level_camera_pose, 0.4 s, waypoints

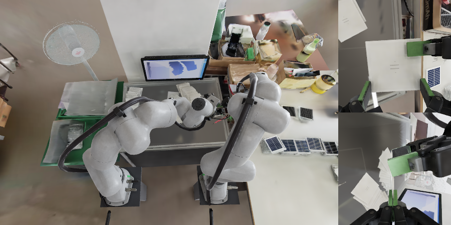R 316 1064 602, -89 46 -3, -46 -89 -1, 2. L 288 1082 540, 44 86 25, 89 -46 1, 89. Camera 1246, -1 89 46, 100 1 0
R579766400411546497454411499002 L572770385544586525589454501089

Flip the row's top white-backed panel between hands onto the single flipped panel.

R579766400411546496454411499000 L571770385544586525589454502091
